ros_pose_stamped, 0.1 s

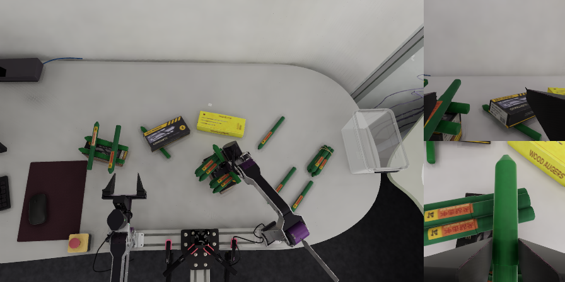R 304 -113 145, 34 20 -92, 53 -85 0, 24. L 239 289 194, 100 -1 -3, -1 -100 1, 88. Camera -7 14 1301, 33 -6 -94, -2 -100 5
right_pose: {position: {x: 0.3040, y: -0.1134, z: 0.1453}, orientation: {x: -0.942, y: -0.268, z: -0.193, w: 0.053}}
right_gripper: {position: 0.0239}
left_pose: {position: {x: 0.2391, y: 0.2890, z: 0.1943}, orientation: {x: 0.719, y: 0.001, z: 0.695, w: 0.006}}
left_gripper: {position: 0.0884}

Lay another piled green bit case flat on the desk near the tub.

right_pose: {position: {x: 0.3012, y: -0.1152, z: 0.1806}, orientation: {x: -0.940, y: -0.268, z: -0.205, w: 0.055}}
right_gripper: {position: 0.0000}
